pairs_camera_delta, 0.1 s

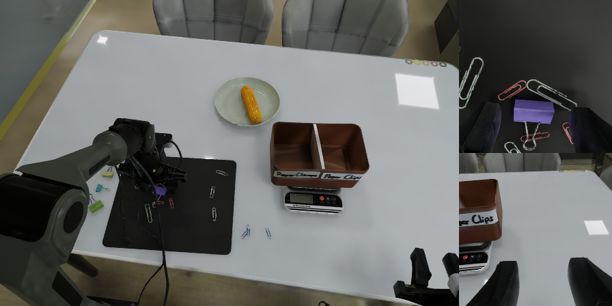R 352 184 540, 16 -63 76, 99 12 -11, 36. L -175 83 774, 2 54 84, 98 14 -11, 50. Camera 733, 0 -53 -85

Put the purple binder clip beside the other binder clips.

R: position x=+0 y=+0 z=+0 rotation rx=+0.0 ry=+0.0 rz=-0.1 grip=+1 | L: position x=+0 y=+6 z=+10 rotation rx=+0.1 ry=-0.3 rz=-0.6 grip=+1
